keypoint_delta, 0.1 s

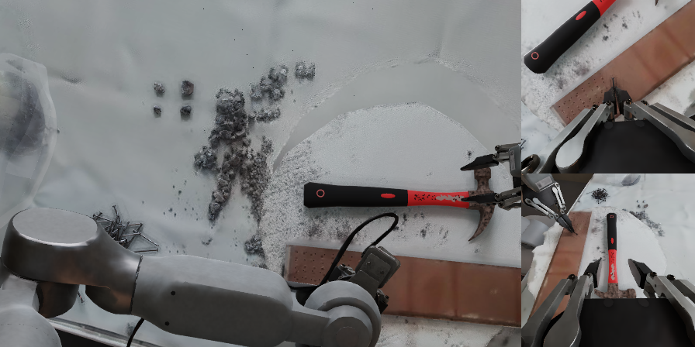R 320 1082 296, -70 71 2, 4 0 100, 49. L 162 1164 156, 20 94 27, 80 0 -60, 3. Camera 1288, 0 96 28, 100 0 0

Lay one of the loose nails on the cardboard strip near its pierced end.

R500500500500499496500500505 L501500500509500492489500507
